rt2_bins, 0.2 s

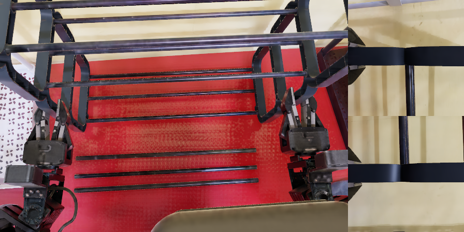R 342 -218 259, 100 0 1, 0 -100 -4, 23. L 342 291 263, 100 -6 -1, -6 -100 -4, 23. Camera 164 50 902, 22 -1 -97, -5 -100 0

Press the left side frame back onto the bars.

0 128 128 128 128 128 128 255 128 125 128 130 128 130 255
